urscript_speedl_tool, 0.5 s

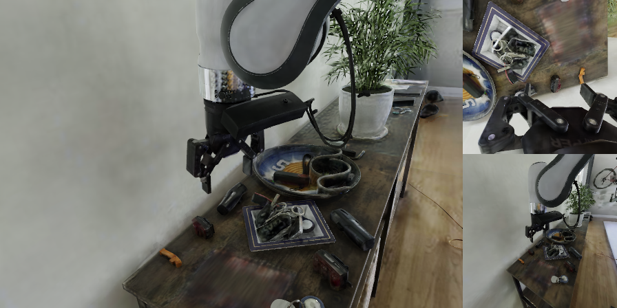R -27 285 483, -7 99 7, -80 -1 -59, 88. Camera 431, -3 42 90, 100 7 0

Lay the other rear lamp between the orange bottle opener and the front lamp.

speedl(in_tool([0.080, -0.023, -0.034, 0.04, 0.08, 0.00]), a=5)
rq_move(0)
